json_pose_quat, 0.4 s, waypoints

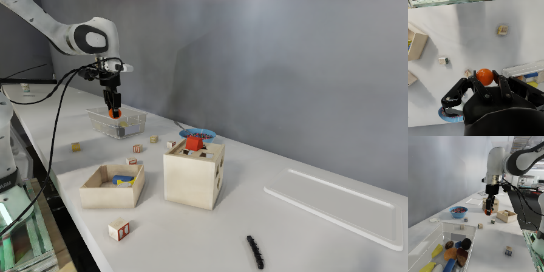R 381 91 165, 0 1 -100, 7 100 1, 49. Camera 59 -748 357, 68 66 -32, 70 -71 4
{"arm": {"position": [0.381, 0.091, 0.165], "rotation": [0.002, 0.037, 0.999, 0.004], "gripper": 0.049}}

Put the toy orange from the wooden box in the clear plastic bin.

{"arm": {"position": [0.475, 0.240, 0.158], "rotation": [0.001, -0.033, 0.999, 0.001], "gripper": 0.010}}
